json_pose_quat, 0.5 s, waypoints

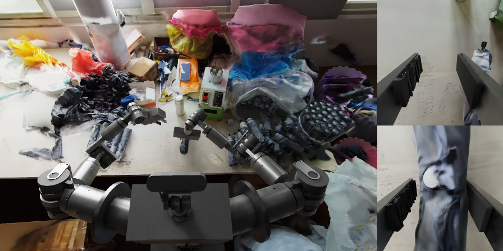R 489 5 63, 19 12 -97, -10 -98 -14, 49. L 585 155 125, 17 -45 -88, 6 -88 47, 37. Camera -181 -44 1422, 50 2 -87, -1 -100 -2
{"right": {"position": [0.489, 0.005, 0.063], "rotation": [0.067, -0.992, 0.059, -0.093], "gripper": 0.049}, "left": {"position": [0.585, 0.155, 0.125], "rotation": [0.237, 0.967, 0.049, 0.078], "gripper": 0.037}}

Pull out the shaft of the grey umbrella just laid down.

{"right": {"position": [0.449, 0.123, 0.078], "rotation": [0.106, -0.989, -0.025, -0.101], "gripper": 0.006}, "left": {"position": [0.584, 0.155, 0.125]}}
